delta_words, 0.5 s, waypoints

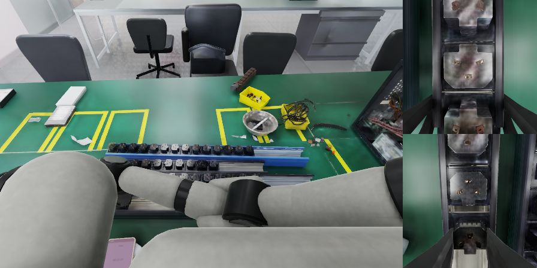R -248 590 287, -27 96 0, 0 0 100, 32. L -420 622 286, 43 90 -1, 0 -1 -100, 62. Base. Camera 670, 0 72 70, 100 0 0

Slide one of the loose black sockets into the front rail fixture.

R left 10 tipaway 0 close 4 L right 1 up 2 away 2 tipaway 1 ccw 1 close 40 B500500500
